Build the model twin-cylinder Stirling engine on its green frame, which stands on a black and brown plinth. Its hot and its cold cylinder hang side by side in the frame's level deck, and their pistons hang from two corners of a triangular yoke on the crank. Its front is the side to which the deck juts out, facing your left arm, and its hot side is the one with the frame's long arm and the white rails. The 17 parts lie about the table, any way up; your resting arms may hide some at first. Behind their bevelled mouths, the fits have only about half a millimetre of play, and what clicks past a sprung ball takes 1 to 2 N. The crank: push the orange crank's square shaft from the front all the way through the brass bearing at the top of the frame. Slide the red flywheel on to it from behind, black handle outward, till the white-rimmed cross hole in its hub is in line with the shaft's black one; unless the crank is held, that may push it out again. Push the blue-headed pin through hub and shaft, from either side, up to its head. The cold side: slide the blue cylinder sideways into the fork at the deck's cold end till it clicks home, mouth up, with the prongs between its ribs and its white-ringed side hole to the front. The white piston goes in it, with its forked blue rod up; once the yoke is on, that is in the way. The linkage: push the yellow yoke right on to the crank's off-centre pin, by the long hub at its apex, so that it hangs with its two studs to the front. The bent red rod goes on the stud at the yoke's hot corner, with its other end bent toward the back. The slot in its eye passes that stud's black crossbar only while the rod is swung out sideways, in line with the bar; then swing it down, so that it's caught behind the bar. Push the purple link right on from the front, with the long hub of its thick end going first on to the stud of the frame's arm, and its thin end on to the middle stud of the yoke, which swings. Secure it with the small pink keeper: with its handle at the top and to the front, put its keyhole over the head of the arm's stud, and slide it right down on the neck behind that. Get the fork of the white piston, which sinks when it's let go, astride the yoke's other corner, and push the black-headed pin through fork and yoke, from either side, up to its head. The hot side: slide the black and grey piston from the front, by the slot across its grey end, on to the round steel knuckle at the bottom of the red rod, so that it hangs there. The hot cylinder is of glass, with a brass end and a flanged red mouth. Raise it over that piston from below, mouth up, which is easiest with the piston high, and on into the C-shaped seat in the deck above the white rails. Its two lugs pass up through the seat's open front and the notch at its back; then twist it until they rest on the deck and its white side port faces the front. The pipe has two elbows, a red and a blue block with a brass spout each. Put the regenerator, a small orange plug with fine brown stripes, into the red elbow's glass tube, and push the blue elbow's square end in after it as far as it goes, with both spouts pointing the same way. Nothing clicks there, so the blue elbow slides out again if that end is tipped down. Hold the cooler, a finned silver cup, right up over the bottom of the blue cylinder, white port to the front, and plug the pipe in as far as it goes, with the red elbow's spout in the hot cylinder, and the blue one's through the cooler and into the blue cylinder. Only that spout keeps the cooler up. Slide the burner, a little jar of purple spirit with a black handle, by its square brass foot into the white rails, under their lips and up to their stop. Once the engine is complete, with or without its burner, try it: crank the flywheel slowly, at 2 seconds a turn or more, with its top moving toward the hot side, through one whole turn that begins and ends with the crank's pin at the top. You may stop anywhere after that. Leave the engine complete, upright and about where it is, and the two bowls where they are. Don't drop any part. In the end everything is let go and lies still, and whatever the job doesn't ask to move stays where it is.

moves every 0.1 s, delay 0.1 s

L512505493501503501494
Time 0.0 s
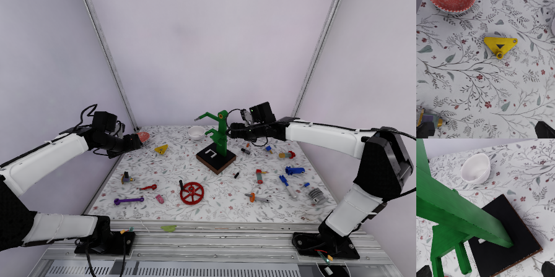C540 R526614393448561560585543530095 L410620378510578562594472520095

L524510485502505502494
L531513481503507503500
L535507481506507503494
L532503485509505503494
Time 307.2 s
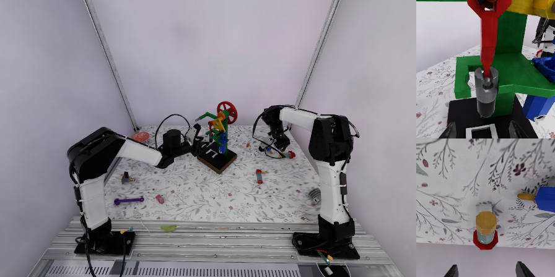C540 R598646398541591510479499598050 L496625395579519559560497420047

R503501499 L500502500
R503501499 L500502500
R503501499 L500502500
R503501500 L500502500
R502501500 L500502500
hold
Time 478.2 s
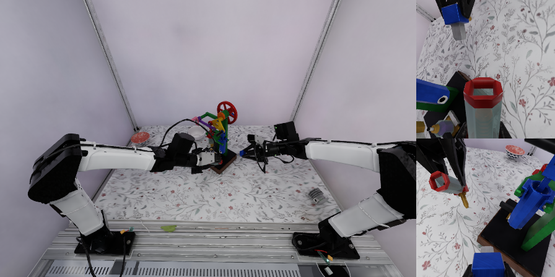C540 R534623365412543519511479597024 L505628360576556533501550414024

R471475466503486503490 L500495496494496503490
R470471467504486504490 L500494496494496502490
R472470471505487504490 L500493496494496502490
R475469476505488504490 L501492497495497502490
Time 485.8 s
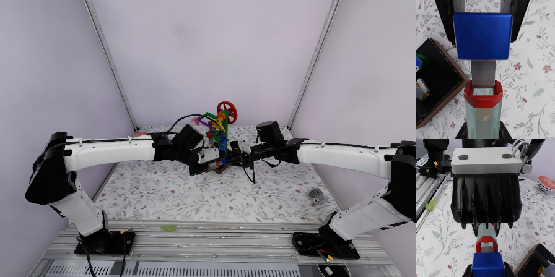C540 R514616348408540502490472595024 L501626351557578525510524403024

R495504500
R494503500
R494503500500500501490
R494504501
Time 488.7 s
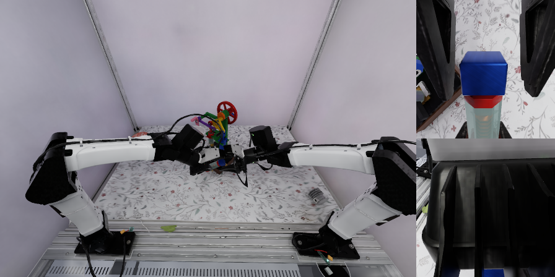C540 R508620348408539501490472595051 L502626352559577526510524404024

R502500501 L496503499
R506499500 L496503499
R511498501 L496502499
R517496500 L496502499
R522494499 L497502500
R523491495
R521490492
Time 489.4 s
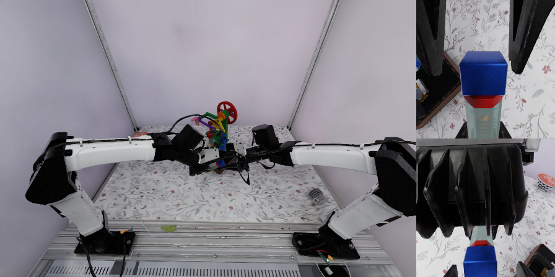C540 R511619350408539504492473596051 L501626351558578525510523403024

R518492491500497500500
R516496490499497499500
R514497490499497499500
R514497491499497500500
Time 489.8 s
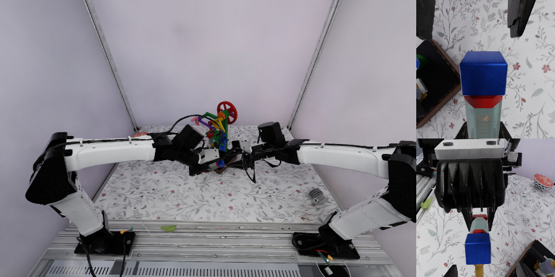C540 R516617350408539505493472596051 L501627351557578525510523403024

R514497492499497500500
R514497492499497500500
R510497492499497500500
R507497491500496500500
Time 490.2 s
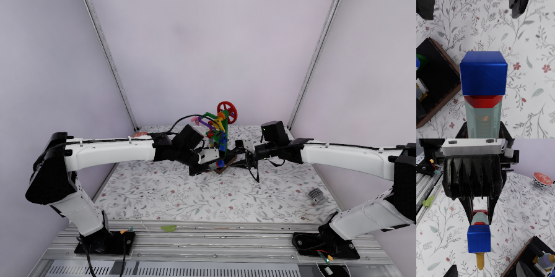C540 R518616350408540505493472596051 L501627351557578525510523403024

R505498492500496501500
R505498492500497501500
R504497493500497501500
R504497493
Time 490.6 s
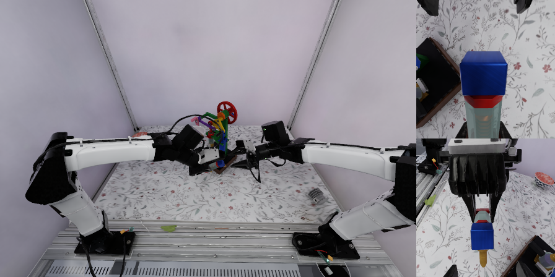C540 R519616349408540504492473596051 L501627351557578525510524403024

R504497494
R503499496
R502501497
R500502499
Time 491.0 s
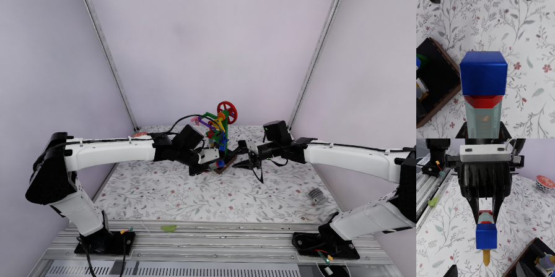C540 R520615348408539502490472595051 L501627351557578525510524403024

hold
hold
hold
R513504500496505496500 L499502509505501498490
R526509499491510492500 L497504518510503497490
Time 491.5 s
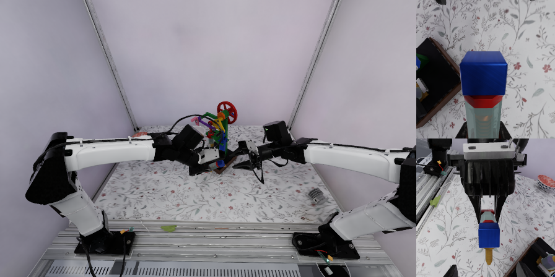C540 R520616348408539501490473596051 L501627351557578525510524403024

R537513499488515488500 L496506524515505496490
R542516500486517485500 L493508527517506495490
R543521500484519483506 L494504528519506494490
R545525500482520481506 L497498527521506493490
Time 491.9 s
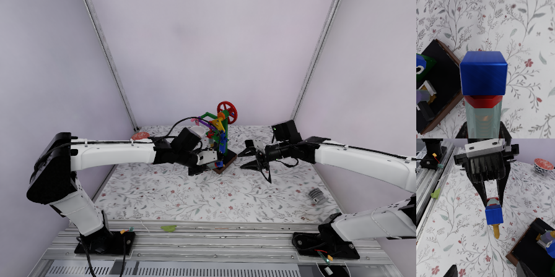C540 R530616347412547508498481598052 L499631356559575530507532406024

R546525500482520481505 L500493525522506492490
R547522499482520481500 L500490525523506492490
R546520500483520481500 L498490525523505492490
R546516500484520482500 L497490525524505492490
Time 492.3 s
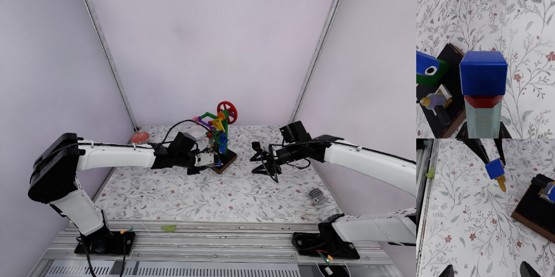C540 R543623347423562513514496599057 L498634362564567538502547412024

R546512501485519482500 L497490524524504493490
R546510501486519482500 L497490523524504493490
R546510501486519482505 L498490522524503494490
R546511500486519482505 L497493521524502494490
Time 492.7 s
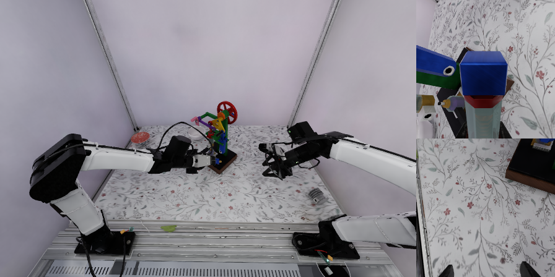C540 R555628347436575515531507595058 L497634367568557546501563422024

R547512499485519481505 L496497520524501496490
R548512500485519481500 L495498519523501496490
R548513500484519481500 L494496519523500496490
R549513499484519481500 L494493519524500496490
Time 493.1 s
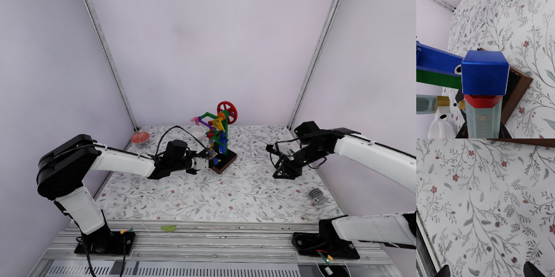C540 R568631346450586514548514587063 L496636371571546554499576435024

R549513498484519481500 L493492518524499496490
R549512498485519481500 L493492516525499496490
R549512498485518480506 L492492515524498496490
R550511498485518480506 L491491514524497496490
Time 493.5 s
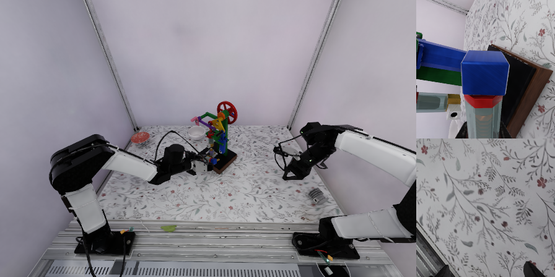C540 R580636346466594508564517575064 L495637375572535560499587450024

R550511498484518480505 L491489514524497496490
R551510498484519480500 L490488513525496496490
R551510497484518480500 L490488512525496496490
R551509496484518480500 L489488511525495496490
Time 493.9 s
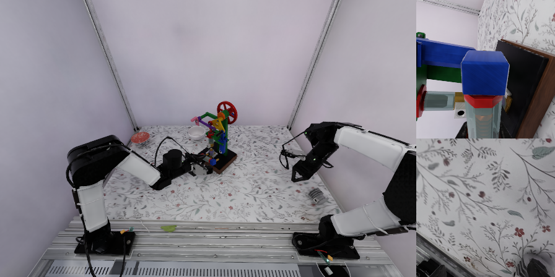C540 R593640346481598498578516560070 L495639378572524566499594467024

R538504497488513484500 L490486508519496496490
R536503497489512484500 L489485508518495496490
R533502497490511485500 L489484507517495496490
R534503497490511486500 L489487506516495497490
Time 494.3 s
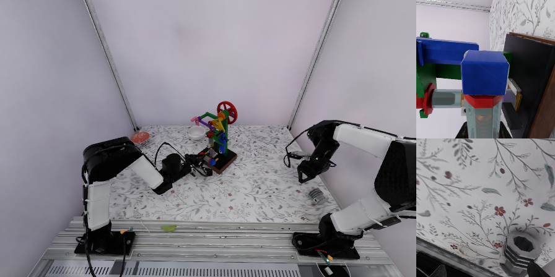C540 R603644346492599490587512548070 L494639380571512570500598483024

R527501497492509488500 L489492505512496498490
R524500498493508489505 L490491503509496497490
R522498498493507490505 L491490502506497497490
R522499499493507490500 L491492502504497497490
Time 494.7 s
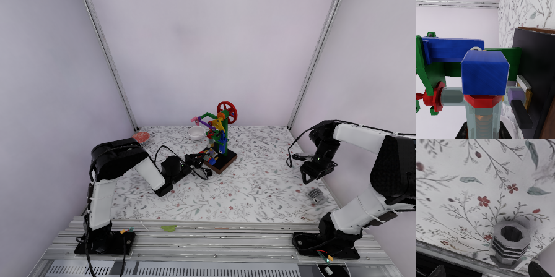C540 R608645345498599484591509540073 L494638381569506572500600492024

R521499498493506490500 L491494501503498498490
R519498498493505491500 L492495501503498498490
R518497498494505491500 L493496501502498498490
R519497498494505491500 L495497501
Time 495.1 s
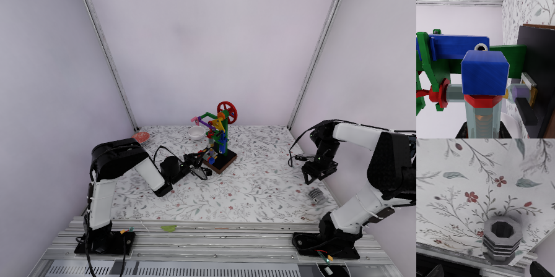C540 R612647345501598480593506535075 L493637381569503573501600494024

R517498498494505492500 L497499501
R515497498495504493500
R512496499496503494500
R510495498496501494500 L500503500
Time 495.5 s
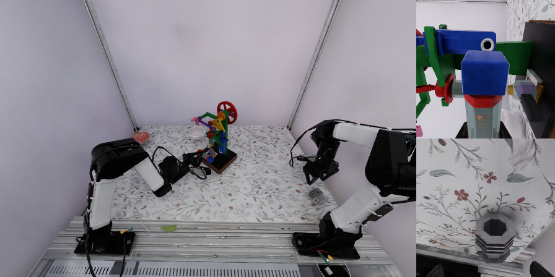C540 R614647345503597478595505532075 L491636382568501574503600496024

R509495499497501494500 L501503499
R509495499497501495500 L501502499
R507496499497501496500
R504498498497500497500
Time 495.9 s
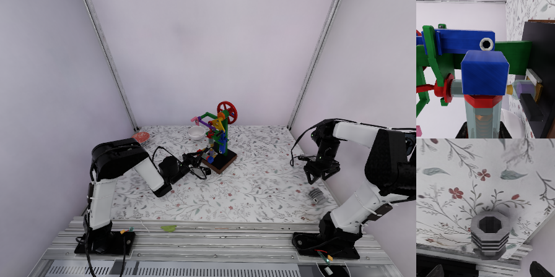C540 R616647346506597477595502531075 L491636382568501574503600496024

R502499497
R501500498
hold
hold
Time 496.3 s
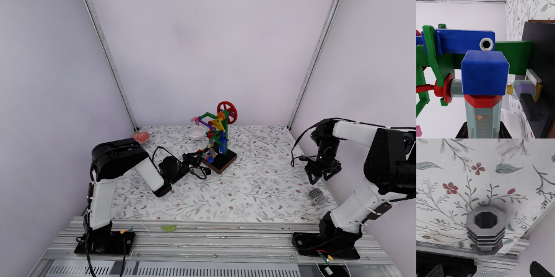C540 R617646345508596474595501531075 L491636382568501574503600496024

hold
R500514498
R501525495
R501534493
R501532493
R503528497
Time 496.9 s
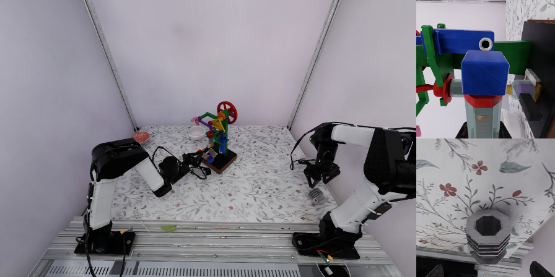C540 R617651343508596473595501531075 L491636382568502574503600495024

R503524499
R503523498
R502521497
R502518497
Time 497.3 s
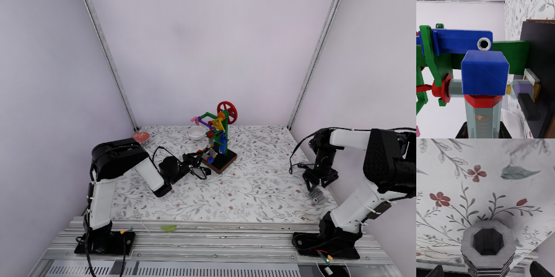C540 R617657342508596474595501530075 L491637382568502574502600495024

R502517496
R502517495
R502517494
R502517494
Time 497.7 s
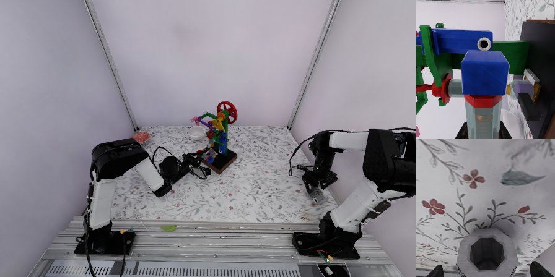C540 R618660342508596474595500530075 L491637382568502574502600495024

R501513495
R501510496
R500508497
R500508496
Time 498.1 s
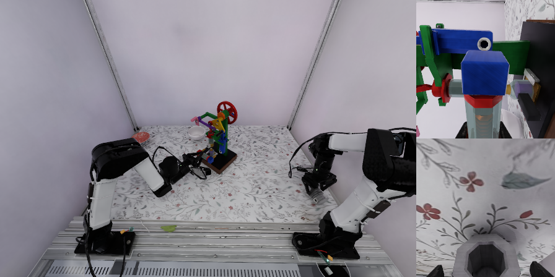C540 R618662342508596475595500530075 L491637382568502574503600495024

R500508495
R500507495
R500506495
R500503498
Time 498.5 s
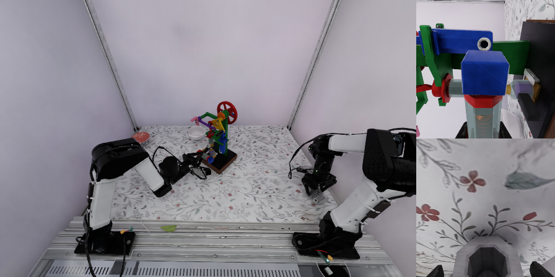C540 R618663341508596474595500530075 L491637382568502574503600495024

hold
hold
R500500500500500500460
R500500499500500500460
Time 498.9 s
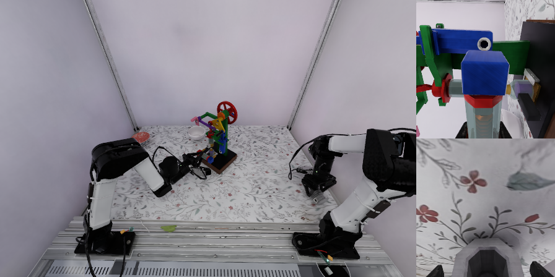C540 R618663341508596475595501531068 L491637382568502574503600495024

R500500499500500500460
R500500499500500500460
R500500499500500500460
R500500499500500500460
